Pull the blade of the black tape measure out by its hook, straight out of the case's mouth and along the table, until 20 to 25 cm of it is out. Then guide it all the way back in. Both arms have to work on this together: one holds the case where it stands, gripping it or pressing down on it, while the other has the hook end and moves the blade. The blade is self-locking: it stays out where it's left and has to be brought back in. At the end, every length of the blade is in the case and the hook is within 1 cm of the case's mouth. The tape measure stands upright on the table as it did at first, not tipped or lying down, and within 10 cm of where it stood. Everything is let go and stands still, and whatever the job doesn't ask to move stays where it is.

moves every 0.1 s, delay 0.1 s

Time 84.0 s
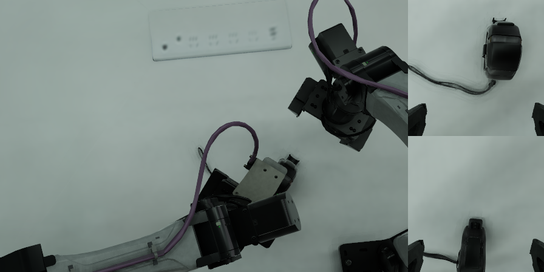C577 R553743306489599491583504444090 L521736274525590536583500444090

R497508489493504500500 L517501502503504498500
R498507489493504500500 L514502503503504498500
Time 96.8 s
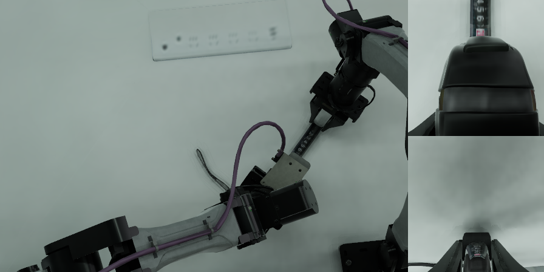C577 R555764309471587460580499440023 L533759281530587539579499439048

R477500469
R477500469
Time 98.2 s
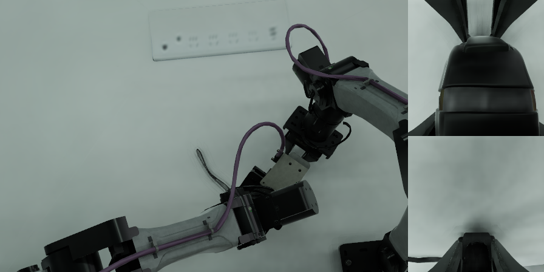C577 R544764295471587460580499440023 L533759281530587539579499439048

R495501490
R495501490
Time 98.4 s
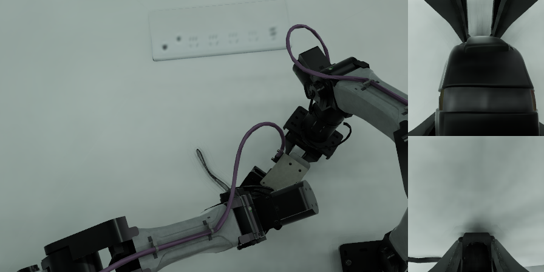C577 R544764295471587461580499440023 L533759281530587539579499439048

R495501490
R495501490
R495501490
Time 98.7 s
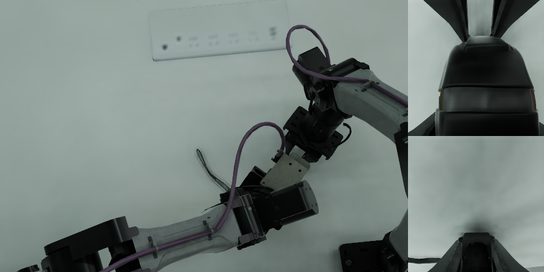C577 R544764295472588462579499439023 L533759281530587539579499439048

R495501490
R495501490
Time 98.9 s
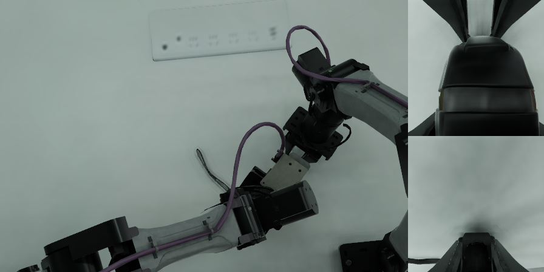C577 R544764295472588462579499439023 L533759281530587539579499439048

R495501490
R495501490
R495501490
R495501490
R495501490
R493501488
R492501486
R491501485
R491501485
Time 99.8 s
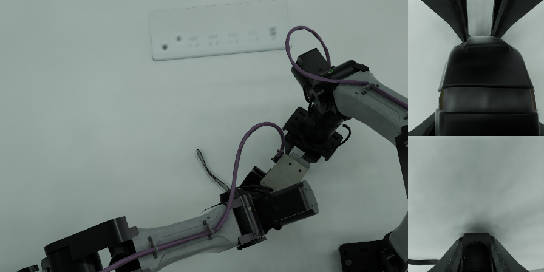C577 R544764295472589463579499439023 L533759281530587539579499439048

R491501485497499502500
R492501485497499502500
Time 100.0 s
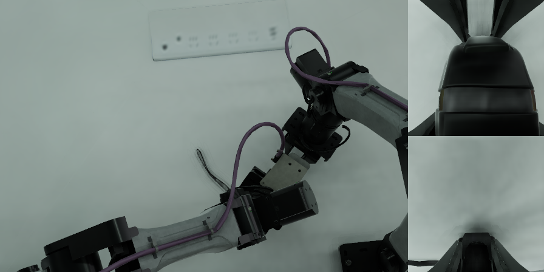C577 R543764295473589464579499439023 L533759281530587539580499439048

R492501485497499502500
R492501485497499502500
R492501485496499502500
R492501485496499502500
R492501485496499502500
R492501485496499502500
R492501485496499502500
R492501485496499503500
R492501485496499503500
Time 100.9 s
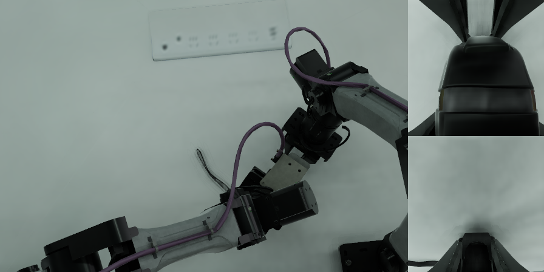C577 R543764294473589464579499439023 L533759281530587539580499439048

R492501485496499503500
R496501490496499503500
R499501494496499503500
R499501494496499503514
R499501494496499502507
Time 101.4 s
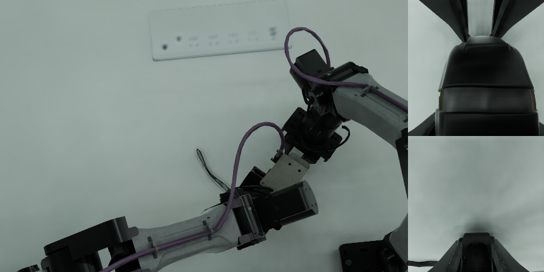C577 R543764294473589464579499438025 L533759281530587539580499440048

R498501494497499502500
R497501496498498503500
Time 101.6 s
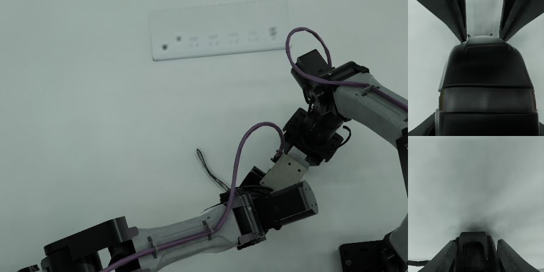C577 R544764294473589463578499438031 L533759281530587539580499440048

R498501495497498502500
R498502495497498502500
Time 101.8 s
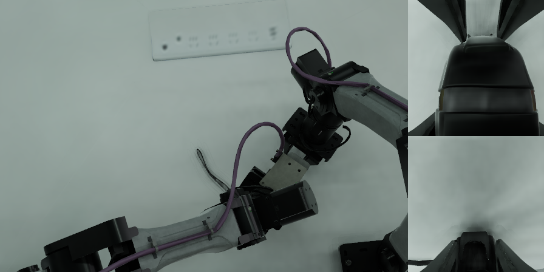C577 R544764294473589463579499438031 L533759281530587539580499440048

R498501495497499502500
R501502499498499502500
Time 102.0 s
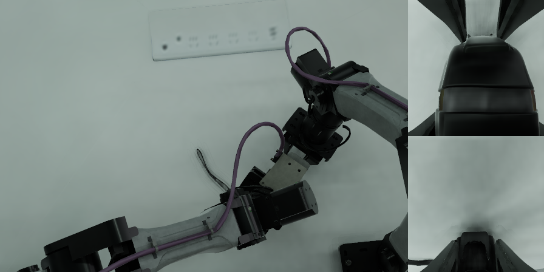C577 R544764294472589463579499439030 L533759281530587538580499440048

R504502503
R506502505
